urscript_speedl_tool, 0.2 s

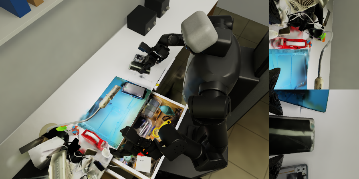R 38 1197 912, -50 85 17, 32 0 95, 84. L -101 1021 333, -71 59 38, 48 2 88, 92. Camera 1261, 0 85 52, 100 0 0

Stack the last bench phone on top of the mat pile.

speedl(in_tool([-0.009, -0.110, -0.010, 0.01, -0.01, 0.01]), a=5) # right
rq_move(64) # right
speedl(in_tool([0.000, 0.000, 0.000, 0.00, 0.00, 0.00]), a=5) # left
rq_move(0) # left
